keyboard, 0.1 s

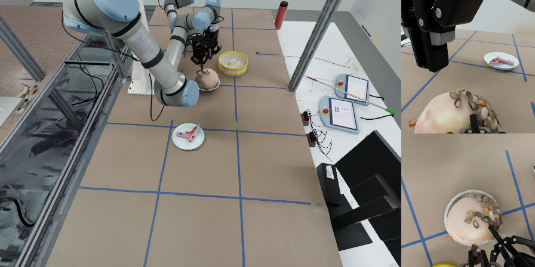R 58 753 1117, -2 100 5, -93 -3 36, 15. L 9 846 1126, 19 52 -83, -97 0 -23, 0. Camera 995, 0 82 58, 100 0 0

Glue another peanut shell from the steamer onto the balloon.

R> f6 x14
